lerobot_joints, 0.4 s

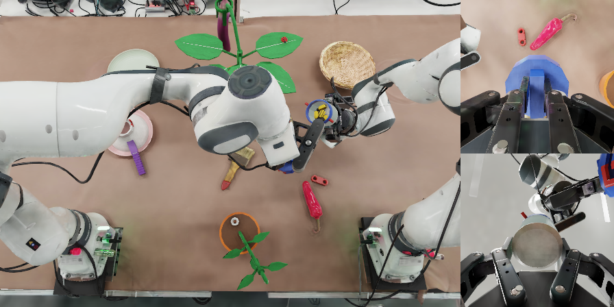R joints 4 30 6 -142 85 40 -17, 277 -231 376, -27 56 78, -94 0 -33, 65. L joints -38 9 -38 -108 -1 136 47, 173 -128 335, -4 -36 -93, -87 46 -14, 15. Camera -84 17 1053, 35 1 -94, 0 -100 -1
{"right_j1.pos": 3.7, "right_j2.pos": 30.1, "right_j3.pos": 6.4, "right_j4.pos": -141.7, "right_j5.pos": 85.2, "right_j6.pos": 40.2, "right_j7.pos": -17.4, "right_grip.pos": 76, "left_j1.pos": -37.8, "left_j2.pos": 9.5, "left_j3.pos": -38.2, "left_j4.pos": -108.0, "left_j5.pos": -1.4, "left_j6.pos": 135.6, "left_j7.pos": 46.5, "left_grip.pos": 18}

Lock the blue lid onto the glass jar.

{"right_j1.pos": 3.7, "right_j2.pos": 30.1, "right_j3.pos": 6.4, "right_j4.pos": -141.7, "right_j5.pos": 85.2, "right_j6.pos": 40.2, "right_j7.pos": -17.4, "right_grip.pos": 29, "left_j1.pos": -37.0, "left_j2.pos": 0.9, "left_j3.pos": -38.0, "left_j4.pos": -105.7, "left_j5.pos": -6.8, "left_j6.pos": 132.4, "left_j7.pos": 27.9, "left_grip.pos": 1}
